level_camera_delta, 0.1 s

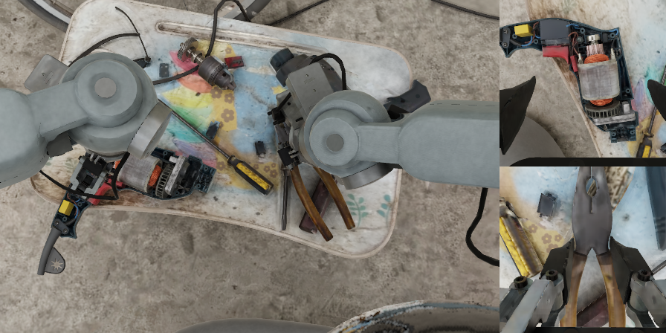R 72 928 313, -12 96 26, 90 0 44, 30. L -195 841 271, -19 97 12, 53 0 85, 92. Camera 974, 0 96 29, 100 0 0

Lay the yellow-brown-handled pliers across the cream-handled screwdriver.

R501504500500500500525 L500500500500500500501
